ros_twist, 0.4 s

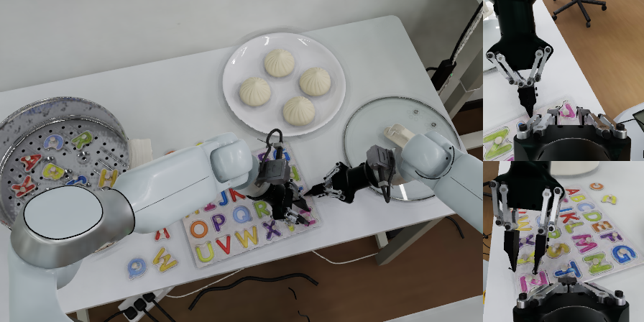R 462 -221 14, 18 69 -70, 97 -24 1, 0. L 407 -196 38, -26 -53 -81, -92 38 4, 25. Camera 118 33 1071, 40 -11 -91, -26 -96 0

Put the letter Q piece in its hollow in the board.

right_twist: {linear: {x: 0.000, y: 0.000, z: 0.000}, angular: {x: 0.00, y: 0.00, z: 0.00}}
right_gripper: {position: 0.000}
left_twist: {linear: {x: -0.001, y: 0.241, z: 0.033}, angular: {x: 0.23, y: -0.08, z: 0.42}}
left_gripper: {position: 0.025}
